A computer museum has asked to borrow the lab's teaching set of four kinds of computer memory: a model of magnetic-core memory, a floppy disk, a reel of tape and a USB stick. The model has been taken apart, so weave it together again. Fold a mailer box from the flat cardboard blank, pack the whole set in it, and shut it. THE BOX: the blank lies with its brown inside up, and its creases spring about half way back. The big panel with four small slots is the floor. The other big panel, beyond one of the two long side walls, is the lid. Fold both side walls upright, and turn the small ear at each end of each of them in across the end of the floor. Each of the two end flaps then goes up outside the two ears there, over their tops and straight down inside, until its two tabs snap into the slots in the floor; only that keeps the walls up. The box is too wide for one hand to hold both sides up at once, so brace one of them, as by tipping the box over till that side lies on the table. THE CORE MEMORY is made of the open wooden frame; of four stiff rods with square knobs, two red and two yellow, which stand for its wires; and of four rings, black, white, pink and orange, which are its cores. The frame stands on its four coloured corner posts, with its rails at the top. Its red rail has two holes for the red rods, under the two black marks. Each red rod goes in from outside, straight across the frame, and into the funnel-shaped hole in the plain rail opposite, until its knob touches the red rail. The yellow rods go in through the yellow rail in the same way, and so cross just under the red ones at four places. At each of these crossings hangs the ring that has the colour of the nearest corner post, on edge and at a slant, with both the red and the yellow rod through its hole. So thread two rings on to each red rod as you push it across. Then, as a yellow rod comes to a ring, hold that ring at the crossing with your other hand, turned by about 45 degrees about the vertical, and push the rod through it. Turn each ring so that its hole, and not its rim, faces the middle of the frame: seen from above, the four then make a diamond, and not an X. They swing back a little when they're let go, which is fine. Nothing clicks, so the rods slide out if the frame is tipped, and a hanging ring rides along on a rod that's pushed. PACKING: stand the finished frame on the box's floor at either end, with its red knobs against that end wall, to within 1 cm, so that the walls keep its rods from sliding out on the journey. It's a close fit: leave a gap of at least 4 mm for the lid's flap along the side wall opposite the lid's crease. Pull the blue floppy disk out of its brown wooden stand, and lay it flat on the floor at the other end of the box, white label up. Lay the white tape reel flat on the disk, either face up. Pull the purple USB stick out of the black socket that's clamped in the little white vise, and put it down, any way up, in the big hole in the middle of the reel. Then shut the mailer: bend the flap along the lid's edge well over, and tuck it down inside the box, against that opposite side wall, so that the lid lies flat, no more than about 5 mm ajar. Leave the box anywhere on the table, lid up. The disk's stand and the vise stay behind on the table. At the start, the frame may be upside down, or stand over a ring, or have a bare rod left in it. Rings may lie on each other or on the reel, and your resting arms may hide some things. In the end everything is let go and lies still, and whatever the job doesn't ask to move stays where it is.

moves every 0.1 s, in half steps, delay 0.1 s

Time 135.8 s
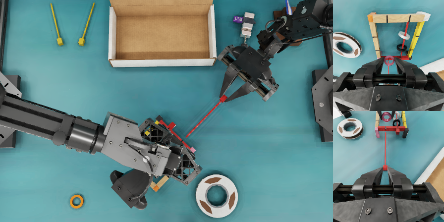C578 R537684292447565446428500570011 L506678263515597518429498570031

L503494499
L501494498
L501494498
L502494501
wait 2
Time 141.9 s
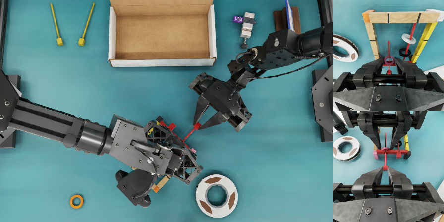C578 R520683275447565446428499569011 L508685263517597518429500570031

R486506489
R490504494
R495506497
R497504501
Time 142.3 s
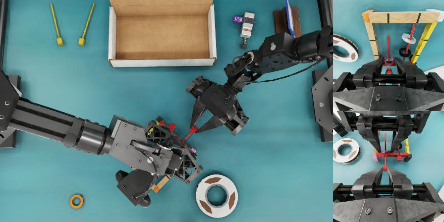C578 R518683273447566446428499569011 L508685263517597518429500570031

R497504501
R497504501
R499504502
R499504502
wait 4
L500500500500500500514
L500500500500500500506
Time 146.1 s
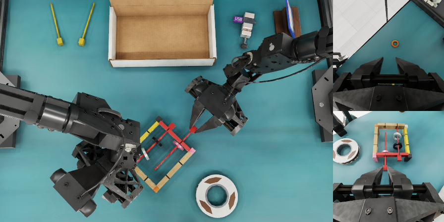C578 R518684273447566446428500569011 L463671238458579456428501570036

L448524477478500524500
L450534478478500524500
L452538479479500525500
L464526486487500520500
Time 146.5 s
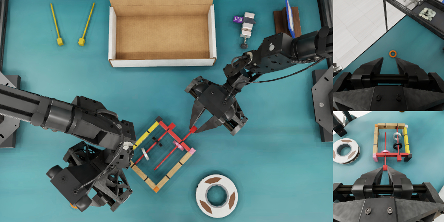C578 R518684273447566446428500569011 L456674235450569447429502570036

L470524491489500517500
L472524492488500516500
L474526493488500516500
L475522494490500515500
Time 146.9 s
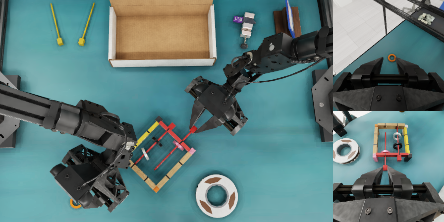C578 R518684273447566446428500569011 L452679233445560442429502570036

L477520495491500514500
L477518495491500514500
L477516495491500514500
L477516495491500514500
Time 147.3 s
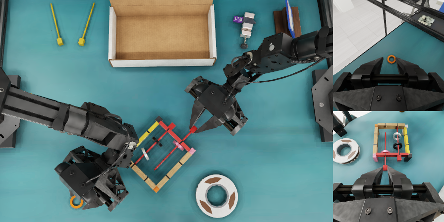C578 R518684273447566446428500569011 L451682232442555440428502570036

L479512496494500510500
L482508498496500510500
L484504499497500508500
L484502499498500506500
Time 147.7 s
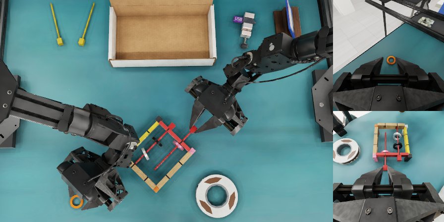C578 R518684273447566446428500569011 L450683231441552438428501570036

L486502500498500506500
L486502500498500506500
L488502500
L493502500
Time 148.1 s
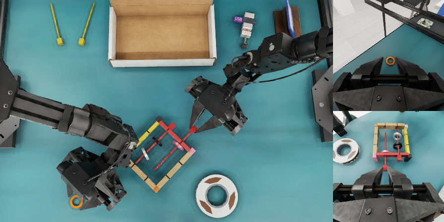C578 R518684273447566446428500569011 L449683231440551438428500570036

L496500500
hold
hold
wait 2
L497512498498500499514
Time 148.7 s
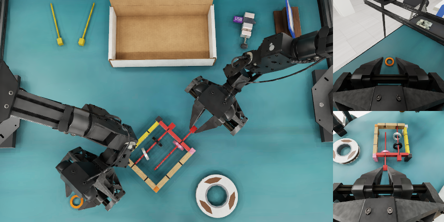C578 R518684273447566446428500569011 L448683231439550438428500570036

L496522495498500499514
L494524494500500500508
L496518495
L496516495
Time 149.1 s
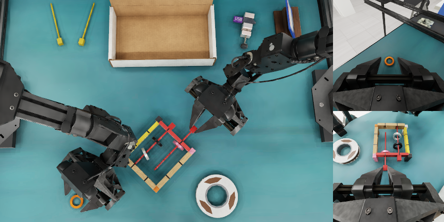C578 R518684273447566446428500569011 L448686231440549437428500569049

L496516495
L494518494
L493518493
L494514491
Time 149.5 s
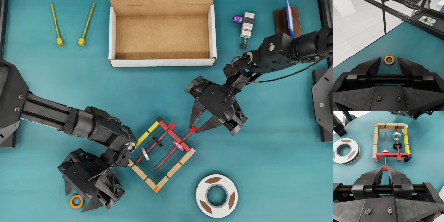C578 R518684273447566446428500569011 L447689231440549437428500569049

L494510494
L496506495
L498504496
L498502496
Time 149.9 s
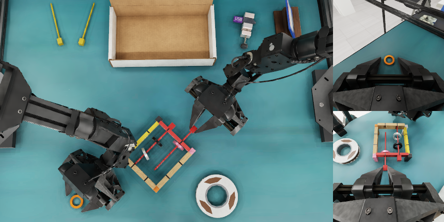C578 R518684273447566446428500569011 L447690230440549437428500569049

L498502496
hold
hold
hold
L500500500500500500460
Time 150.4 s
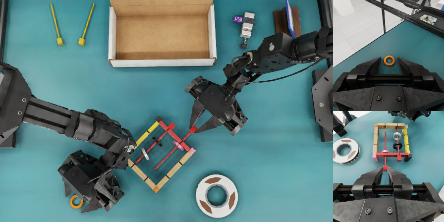C578 R518684273447566446428500569011 L446691230440550438428500570049

L500500500500500500460
L500500500500500500464
L500500500500500500470
L500500500500500500470
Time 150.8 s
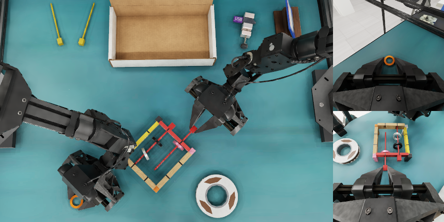C578 R518684273447566446428500569011 L446691230440550438428500570031

L500500500500500500470
L502472501
L502446501502500497490
L513424506513500487490
L522420509524500477490
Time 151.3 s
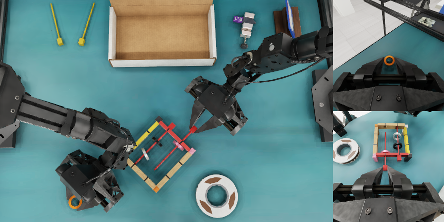C578 R518684273447566446428500569011 L447686230440551438428500569031

L535428513529502469490
L550434515530502464490
L565446520530500464490
L575456524530500464490
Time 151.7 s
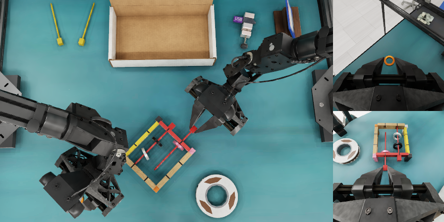C578 R518684273447566446428500569011 L452675233449569450429498570031

L583468526532498464490
L587474524532498464490
L589478524531500463490
L591484525531500463490
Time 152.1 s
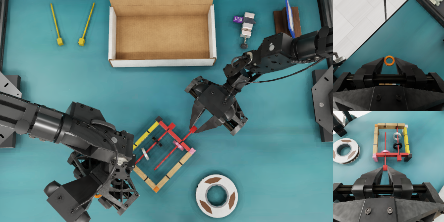C578 R518684273447566446428500569011 L464672238463586465428497570030

L592490527530500464490
L590496526531500465490
L563494516521500475490
L556498512517498477490
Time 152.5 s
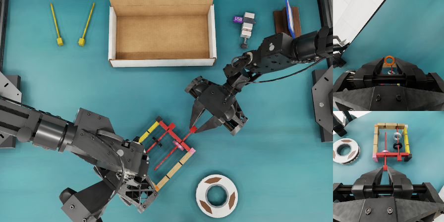C578 R518684273447566446428500569011 L477672242479596482429498570030

L556500512518498476490
L558502513518498476490
L542498508511500483490
L539498506510498485490
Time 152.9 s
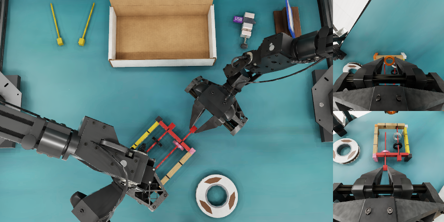C578 R518684273447566446428500569011 L484674245490599493429498570030

L536500506510498485490
L536500504510498485490
L532498502507498485490
L531496503507498485490
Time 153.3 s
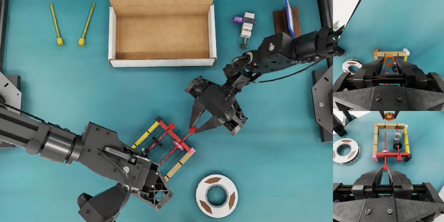C578 R518684273447566446428500569011 L487676246494600498429497570030

L529498502506498487490
L529498502506500487490
L528496501505500489490
L524492499504498490490
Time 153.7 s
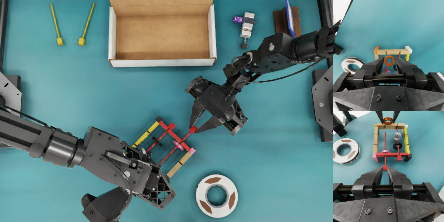C578 R518684273447566446428500569011 L490678248499600503429497570031

L520488498501498491490
L515486498500498493490
L517486496500498493490
L515486498499498494490
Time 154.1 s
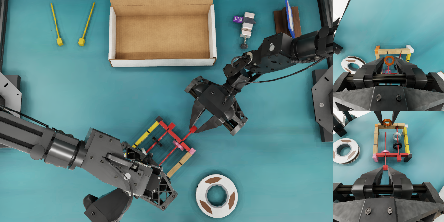C578 R518684273447566446428500569011 L491678248500600504429497570031

L514488497
L513488499
L507494500
L504494500
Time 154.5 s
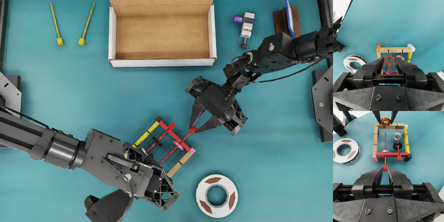C578 R518684273447566446428500569011 L492677247502600504429499570031

L503496502
L502496501
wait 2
L500512500501500498490
L502528501502500497490
L502538501
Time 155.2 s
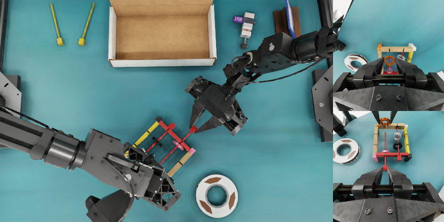C578 R518684273447566446428500569011 L493677247504600503428500570031

L493548503
L489542502
L491534504
L491528504
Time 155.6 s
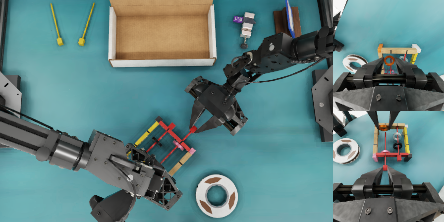C578 R518684273447566446428500569011 L495681247506600504428502570031

L490526505
L490520505
L490518505
L488516504
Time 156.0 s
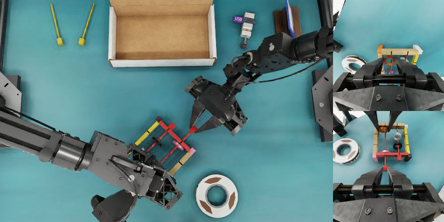C578 R518684273447566446428500569011 L495683247506600504428502570031

L488516504
L494514510
L501512513
L510506518
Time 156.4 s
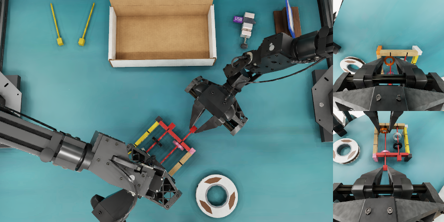C578 R518684273447566446428500569011 L494684247505600504428500570031

L518504523
L523498527
L526496526
L522496521
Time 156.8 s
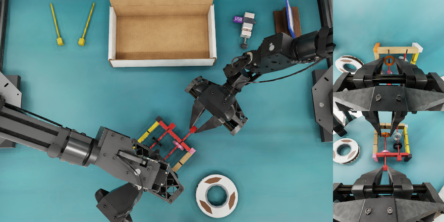C578 R518684273447566446428500569011 L496685251503600505428499570031

L519496515
L518498513
L519498515
L519500515
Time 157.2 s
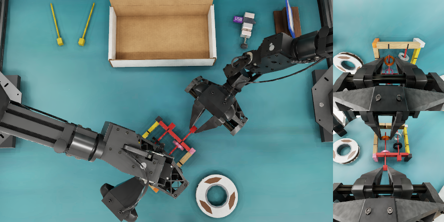C578 R518684273447566446428500569011 L498685253503600505428499570031

L518500516
L514498511
L510496506
L507496504
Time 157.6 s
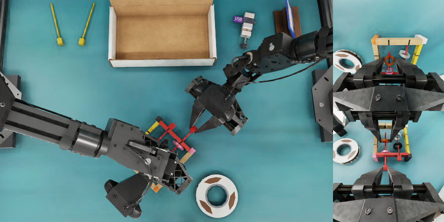C578 R518684273447566446428500569011 L500686255503600505428499570031

L508496503
L508496503
L507496504
L505496503
L503496502
hold
